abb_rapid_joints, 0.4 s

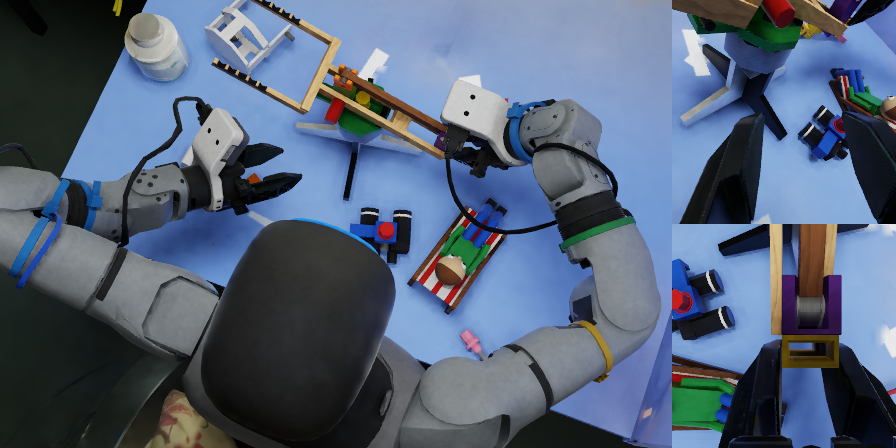R joints -72 -50 56 10 29 35 66, 312 -67 129, -1 52 -85, 100 -1 -2, 20. L joints -7 116 -58 -47 -89 -30 -8, 208 120 153, 63 -65 -42, -54 -76 37, 43. Camera -14 -32 1008, 20 8 -98, 36 -93 0
T_ROB_R: MoveAbsJ [-72.4,-49.9,56.5,9.7,29.2,34.9,66.2], vmax, fine, tool0;
T_ROB_R: g_MoveTo 20.1;
T_ROB_L: MoveAbsJ [-7.2,116.3,-57.9,-46.7,-88.8,-29.9,-7.9], vmax, fine, tool0;
T_ROB_L: g_MoveTo 43.2;

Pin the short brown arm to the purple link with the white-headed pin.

T_ROB_R: g_MoveTo 0.0;
T_ROB_L: MoveAbsJ [1.7,113.9,-71.8,-37.9,-78.6,-42.7,11.1], vmax, fine, tool0;
T_ROB_L: g_MoveTo 44.6;
